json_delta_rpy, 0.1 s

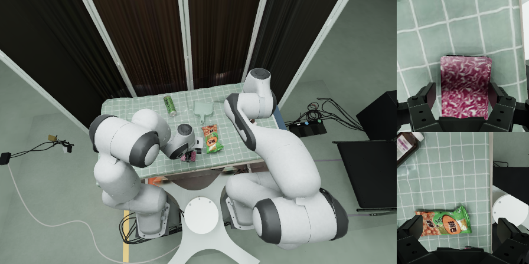R 327 -254 317, -1 2 -100, -100 2 1, 85. L 285 31 34, 1 0 -100, -99 11 -1, 62. Camera -164 -11 1188, 46 -2 -89, -8 -100 -2

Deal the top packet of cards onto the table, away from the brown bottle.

{"left": {"position": {"x": -0.3, "y": 0.3, "z": -1.6}, "grip": 0.88}}
